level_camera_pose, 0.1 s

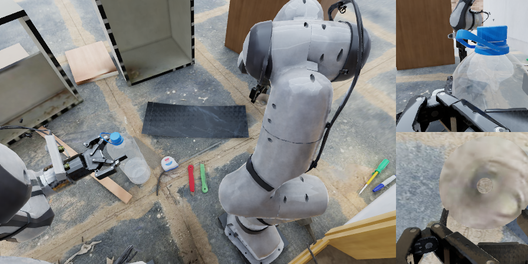R 303 783 715, -1 100 -1, -74 -1 -67, 83. L -252 596 335, 85 -2 53, 53 0 -85, 83. Camera 858, 0 84 55, 100 0 0
R576696429499600499426499433083 L437649334585498553553500415083

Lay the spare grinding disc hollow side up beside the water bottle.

R564696416500600501421500439072 L437649334585498553553500415043
